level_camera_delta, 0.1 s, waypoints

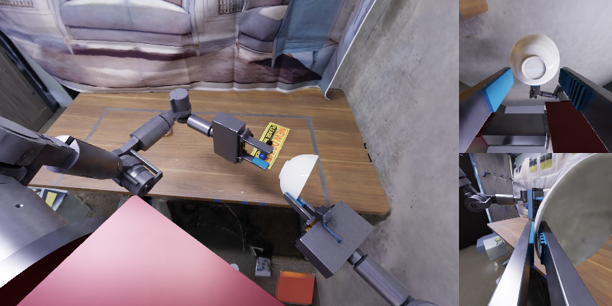R 149 482 250, -62 1 79, 79 1 62, 5. L 99 478 366, 83 0 -56, 0 -100 0, 62. Base. Head 34 52. Camera 744, 0 78 62, 100 0 0

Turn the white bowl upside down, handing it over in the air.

R500501500500500500495 L500501500500500500499 B512508485 E499500
